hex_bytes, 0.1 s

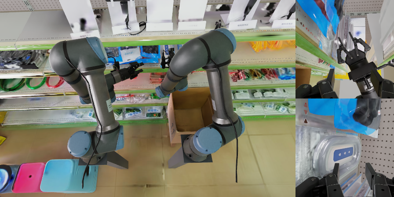R 144 873 834, -14 46 87, -7 -89 46, 42. L -57 823 670, 84 15 53, 13 -99 8, 58. Camera 953, -2 89 46, 100 2 0

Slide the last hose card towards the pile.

7FC7FF80780080080082B800800800800800800580
